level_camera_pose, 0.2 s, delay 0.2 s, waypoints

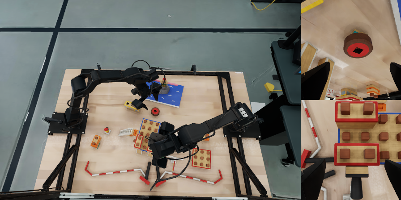R 22 834 161, -47 87 13, 25 -1 97, 69. L 4 941 412, 36 87 -34, 70 -1 71, 73. Camera 1034, 0 91 42, 100 0 0
R505708290453587513525499597069 L501735353536587466570499571073

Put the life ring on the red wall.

R505709290453587513525499597069 L502737353536587466570499571073
